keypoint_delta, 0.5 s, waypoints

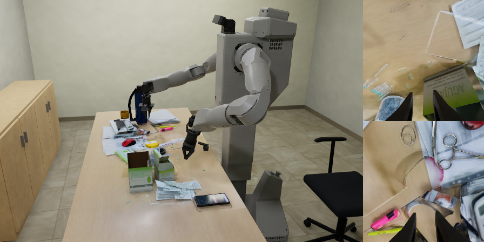R -241 745 2126, 0 100 0, -100 0 4, 22. L 26 785 1586, -23 97 6, -18 1 -98, 23. Camera 904, 0 34 94, 100 0 0

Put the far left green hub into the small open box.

R500500500504500500495500501 L594553539496501520536502512
